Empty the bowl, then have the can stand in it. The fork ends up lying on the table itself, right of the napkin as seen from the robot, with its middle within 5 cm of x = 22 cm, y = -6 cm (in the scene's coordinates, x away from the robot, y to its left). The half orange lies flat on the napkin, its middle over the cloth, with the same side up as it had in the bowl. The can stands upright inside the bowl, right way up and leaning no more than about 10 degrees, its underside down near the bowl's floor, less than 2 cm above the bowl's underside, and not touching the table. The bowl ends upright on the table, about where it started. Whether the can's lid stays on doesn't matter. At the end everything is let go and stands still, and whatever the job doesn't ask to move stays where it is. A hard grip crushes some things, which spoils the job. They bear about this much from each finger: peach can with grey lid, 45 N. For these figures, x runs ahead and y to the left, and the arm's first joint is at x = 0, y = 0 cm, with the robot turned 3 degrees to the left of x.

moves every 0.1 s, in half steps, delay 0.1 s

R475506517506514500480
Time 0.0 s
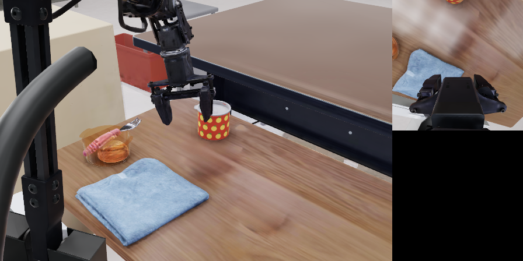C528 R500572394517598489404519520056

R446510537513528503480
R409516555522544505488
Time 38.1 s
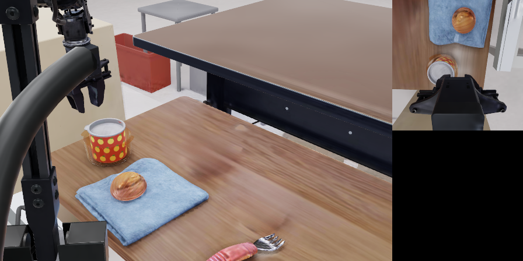C528 R457570400503600502568496573025

hold
hold
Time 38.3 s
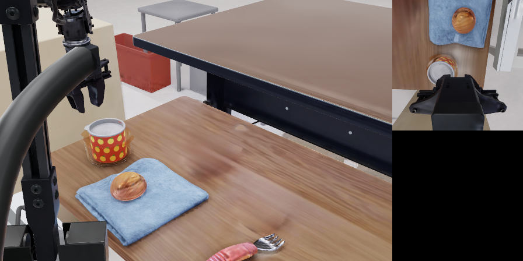C528 R457570400503600502568496573025

hold
hold
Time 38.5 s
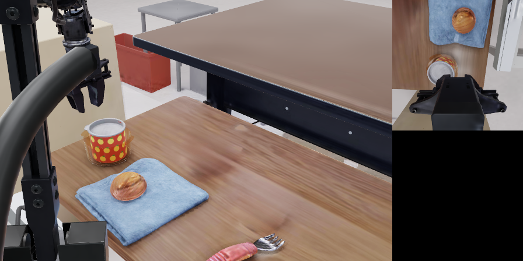C528 R457570400503600502568496573025

hold
hold
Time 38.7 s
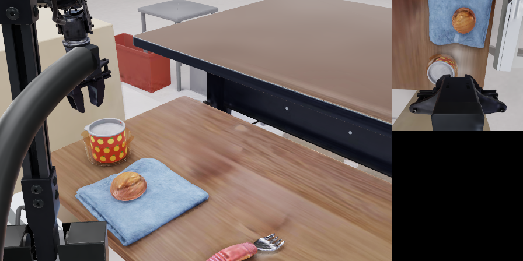C528 R457570400503600502568496573025

hold
hold
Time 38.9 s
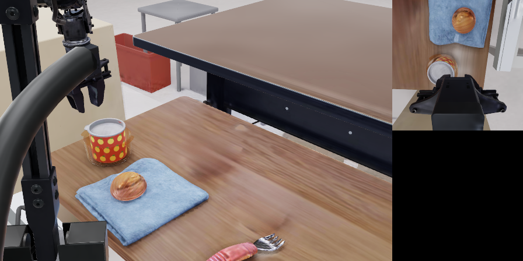C528 R457570400503600502568496573025

done
